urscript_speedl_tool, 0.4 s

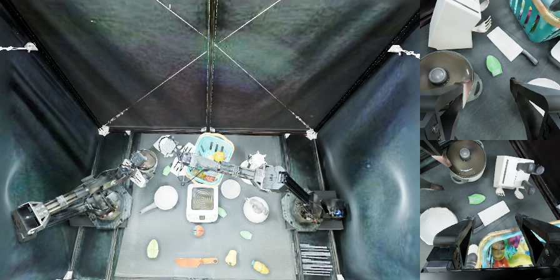R -130 1081 412, -43 82 37, 52 -10 85, 65. L -268 1135 372, 54 73 43, 69 -10 -71, 50. Camera 1255, 2 90 43, 100 -2 0

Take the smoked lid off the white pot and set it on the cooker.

speedl(in_tool([-0.003, -0.002, 0.003, -0.01, -0.01, -0.01]), a=5) # right
rq_move(0) # right
speedl(in_tool([0.017, -0.092, 0.005, 0.26, -0.27, -0.16]), a=5) # left
rq_move(61) # left
